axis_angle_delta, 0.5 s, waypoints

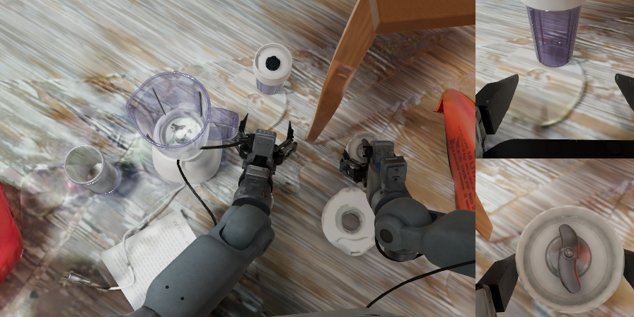R 378 -271 51, 61 -2 -79, -4 -100 0, 85. L 464 -69 73, 84 -25 -49, -29 -96 1, 91. Camera 140 31 1333, 19 -2 -98, -10 -99 0

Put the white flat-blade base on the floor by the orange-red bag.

right position: 0.0 -0.4 -2.3; rotation: -0.63 0.12 -0.77 0.3; gripper: 4.4
left position: 1.2 0.1 -0.4; rotation: 0.31 -0.16 0.94 0.6; gripper: 9.0
